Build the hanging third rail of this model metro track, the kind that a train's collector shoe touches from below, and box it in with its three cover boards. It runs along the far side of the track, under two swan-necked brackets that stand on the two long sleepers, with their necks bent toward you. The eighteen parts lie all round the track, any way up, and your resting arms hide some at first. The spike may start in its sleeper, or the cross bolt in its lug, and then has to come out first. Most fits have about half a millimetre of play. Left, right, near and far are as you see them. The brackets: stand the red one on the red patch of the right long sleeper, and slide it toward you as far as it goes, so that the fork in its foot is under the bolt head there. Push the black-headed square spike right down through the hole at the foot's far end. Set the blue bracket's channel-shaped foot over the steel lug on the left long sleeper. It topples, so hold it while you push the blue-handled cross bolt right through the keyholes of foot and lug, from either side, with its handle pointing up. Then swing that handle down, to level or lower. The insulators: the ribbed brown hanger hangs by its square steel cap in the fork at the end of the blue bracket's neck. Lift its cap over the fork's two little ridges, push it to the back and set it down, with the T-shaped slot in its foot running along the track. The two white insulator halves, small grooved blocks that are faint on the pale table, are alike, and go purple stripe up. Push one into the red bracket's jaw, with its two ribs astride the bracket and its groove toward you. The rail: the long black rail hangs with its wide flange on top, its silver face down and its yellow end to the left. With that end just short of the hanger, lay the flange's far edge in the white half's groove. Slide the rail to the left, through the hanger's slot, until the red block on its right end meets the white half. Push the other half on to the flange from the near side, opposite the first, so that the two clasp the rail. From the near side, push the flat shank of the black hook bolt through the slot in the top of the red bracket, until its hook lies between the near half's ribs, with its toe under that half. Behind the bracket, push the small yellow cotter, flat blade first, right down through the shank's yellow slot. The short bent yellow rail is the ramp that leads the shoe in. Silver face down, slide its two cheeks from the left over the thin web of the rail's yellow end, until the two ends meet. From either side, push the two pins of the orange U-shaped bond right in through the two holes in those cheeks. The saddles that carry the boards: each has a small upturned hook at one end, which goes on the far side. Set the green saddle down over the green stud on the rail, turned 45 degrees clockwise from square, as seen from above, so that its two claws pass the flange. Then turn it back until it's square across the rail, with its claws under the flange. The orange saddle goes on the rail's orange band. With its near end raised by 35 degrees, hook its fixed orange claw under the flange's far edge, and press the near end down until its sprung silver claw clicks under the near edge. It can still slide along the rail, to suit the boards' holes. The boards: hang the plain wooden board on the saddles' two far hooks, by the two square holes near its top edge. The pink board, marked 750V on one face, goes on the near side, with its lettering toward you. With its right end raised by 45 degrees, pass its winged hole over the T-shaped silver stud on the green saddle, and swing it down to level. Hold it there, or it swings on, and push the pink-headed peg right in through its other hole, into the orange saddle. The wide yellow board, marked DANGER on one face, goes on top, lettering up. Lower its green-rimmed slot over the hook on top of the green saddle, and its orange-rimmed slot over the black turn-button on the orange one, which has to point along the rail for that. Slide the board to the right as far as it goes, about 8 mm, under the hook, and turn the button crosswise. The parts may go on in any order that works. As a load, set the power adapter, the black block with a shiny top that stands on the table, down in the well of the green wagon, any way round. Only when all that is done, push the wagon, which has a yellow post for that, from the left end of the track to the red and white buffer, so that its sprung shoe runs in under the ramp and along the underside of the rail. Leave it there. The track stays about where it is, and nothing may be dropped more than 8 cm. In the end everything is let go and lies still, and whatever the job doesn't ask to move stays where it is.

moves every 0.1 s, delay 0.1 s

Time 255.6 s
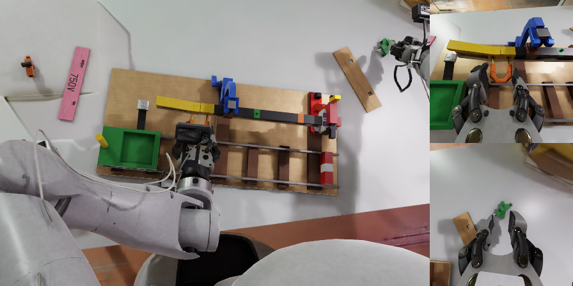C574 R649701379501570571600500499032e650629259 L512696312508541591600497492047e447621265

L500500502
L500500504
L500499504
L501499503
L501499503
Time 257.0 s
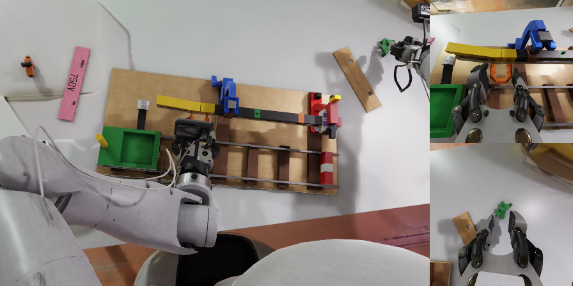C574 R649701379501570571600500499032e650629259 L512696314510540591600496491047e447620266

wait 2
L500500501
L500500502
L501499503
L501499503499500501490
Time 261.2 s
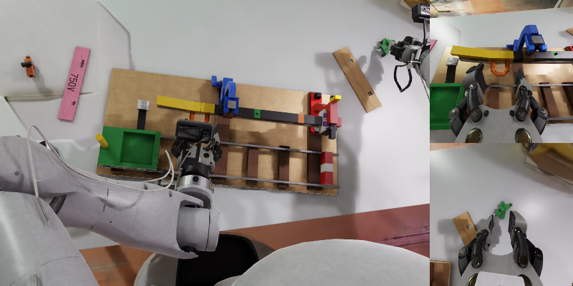C574 R649701379501570571600500499032e650629259 L512693312510540591599497490063e446619266

L498498493
L498498493
L498499492
L498499495
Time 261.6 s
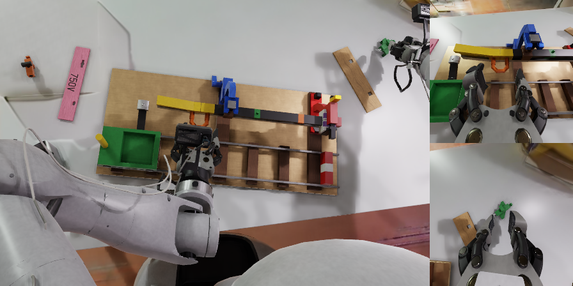C574 R649701379501570571600500499032e650629259 L512692309510540591599497490063e445619265

L498501498
hold
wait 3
R500505506
R500510511501499500500
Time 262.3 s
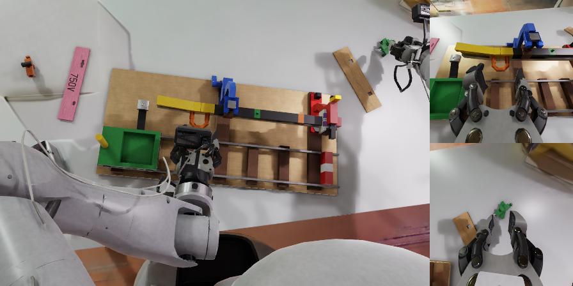C574 R649701379500570571600500499032e649629260 L512692308510541591600497491063e444619264

R499511512
R500510511
R499507509
R499506507
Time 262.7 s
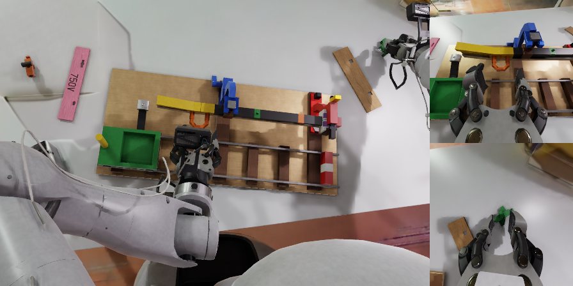C574 R649705384500569572600500500032e642630265 L512692308510541591600497491063e444619264

R500504505
R500503504
R501501503500500500468
R500500501500500500468
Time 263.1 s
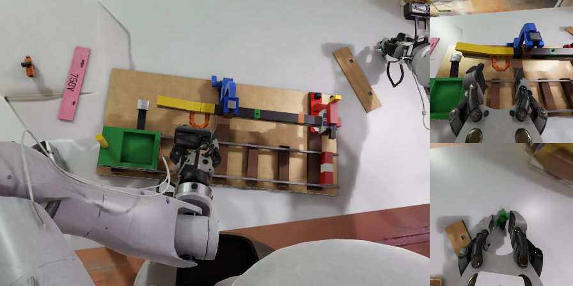C574 R649707386499570572600500500018e638629269 L512692308510541591600497491063e444619264

R501500500500500500482
R501501499499500500486
R502500500500500500487
R500500500500500500487
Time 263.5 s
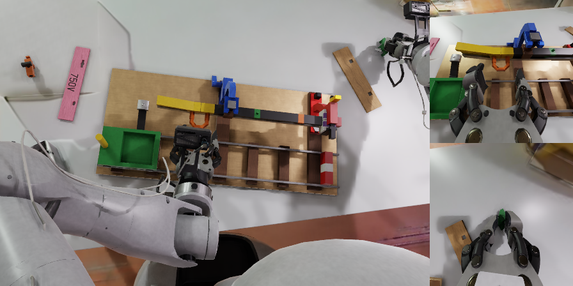C574 R649707386499570572600500501014e638629269 L512692308510541591600497491063e444619264

R500497500
R500494500
R502488500
R503484499
